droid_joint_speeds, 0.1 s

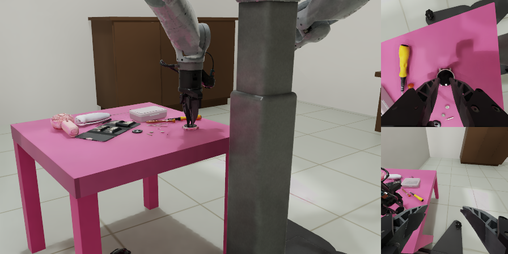R joints -139 -76 87 -108 8 4 -1, 244 -199 165, 78 13 -61, 16 -99 0, 79. L joints 74 -80 -30 -63 51 35 -58, 269 27 26, 0 0 -100, -98 18 0, 21. Camera -669 613 323, 81 -51 -28, -53 -85 0

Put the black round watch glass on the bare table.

[0.00, 0.00, 0.00, 0.00, 0.00, 0.00, 0.00, 0.00, 0.00, -0.01, -0.01, 0.04, -0.01, -0.02, 0.03, 0.75]
